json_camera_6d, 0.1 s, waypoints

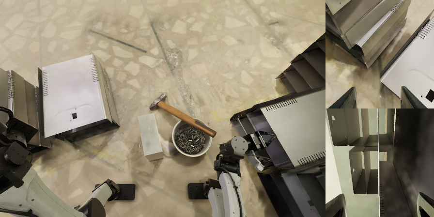R 425 123 644, 96 -24 11, 0 41 91, 74. L -448 73 470, -67 -11 74, 50 -80 34, 45. Camera 881, -1 -40 -92
{"right": {"position": [0.425, 0.123, 0.644], "rotation": [0.263, 0.881, -0.393, 0.001, 0.407, 0.913], "gripper": 0.074}, "left": {"position": [-0.448, 0.073, 0.470], "rotation": [-0.549, -0.597, -0.585, 0.501, -0.795, 0.342], "gripper": 0.045}}

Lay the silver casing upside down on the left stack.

{"right": {"position": [0.446, 0.114, 0.648], "rotation": [0.282, 0.876, -0.391, 0.005, 0.406, 0.914], "gripper": 0.073}, "left": {"position": [-0.448, 0.073, 0.470], "rotation": [-0.550, -0.604, -0.577, 0.506, -0.790, 0.345], "gripper": 0.045}}
